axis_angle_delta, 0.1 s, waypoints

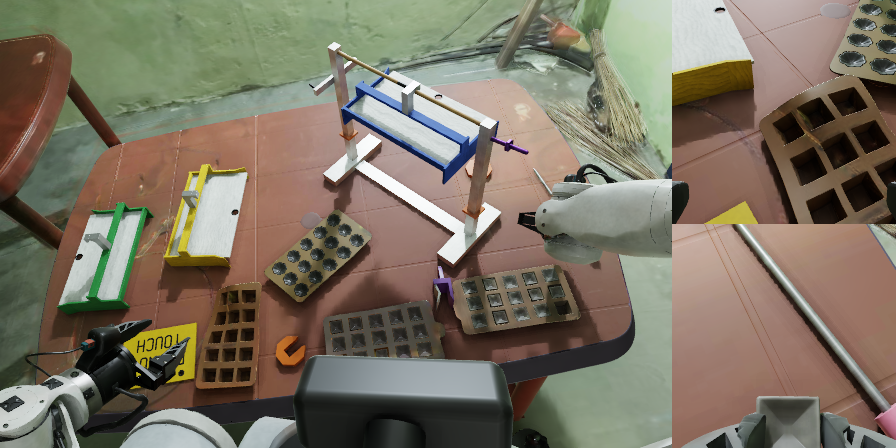R 500 -271 67, 52 -18 -84, -24 -97 5, 23. L 248 415 125, 75 -29 -59, -36 -93 1, 82. Camera -4 -11 851, 54 17 -82, 9 -99 -14

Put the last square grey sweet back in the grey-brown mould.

right position: -8.8 -2.8 1.0; rotation: -0.07 0.11 0.99 16.6; gripper: 0.0
